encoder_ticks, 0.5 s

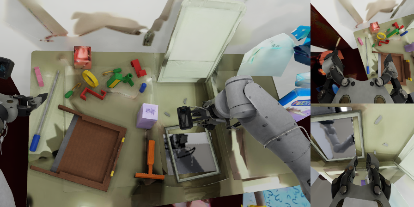R joints -45 -53 39 -91 -47 -52 83, 413 -195 51, 5 8 -100, 100 4 6, 25. L joints 84 -84 -116 -117 61 -34 -69, 455 344 211, 78 -22 -59, -27 -96 1, 121. Camera 157 193 866, 35 -26 -90, -10 -97 24
1531,1448,2491,1017,1518,1453,2989,25,3001,1088,725,721,2743,1664,1264,121

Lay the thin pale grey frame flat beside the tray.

1622,1426,2376,1086,1550,1436,2989,24,3001,1088,725,721,2743,1664,1264,121
